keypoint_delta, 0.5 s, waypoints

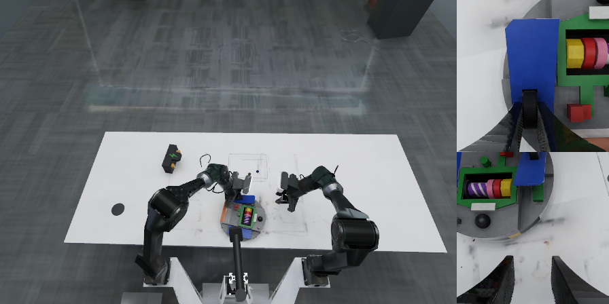R 193 940 366, -54 84 0, 21 13 97, 30. L 23 992 393, 35 93 -8, -22 0 -98, 12. Camera 1059, -2 85 53, 100 2 0

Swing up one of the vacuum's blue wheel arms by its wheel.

R458520511500500504498499496 L469505507545479504539479481
